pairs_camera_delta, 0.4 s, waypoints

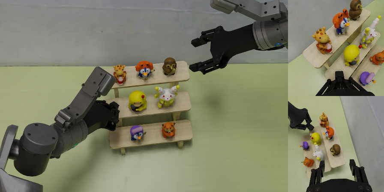R 112 -88 810, -76 21 62, 13 -88 46, 56. L -66 24 868, 48 -27 83, 79 55 -27, 0. Camera 905, 0 -46 -89

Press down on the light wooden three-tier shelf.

R: position x=+0 y=+0 z=+0 rotation rx=+0.0 ry=+0.1 rz=+0.0 grip=-1 | L: position x=+1 y=+6 z=+12
